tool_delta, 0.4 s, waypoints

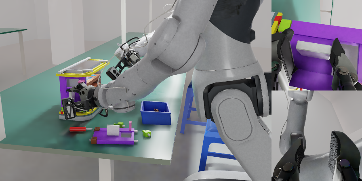R 16 234 1134, 21 -6 -98, 66 74 10, 32. L -238 350 1079, -80 22 56, -18 -98 12, 44. Camera 452, 0 29 96, 100 0 0

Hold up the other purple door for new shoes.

R508516524488502472528 L503500491500500500514
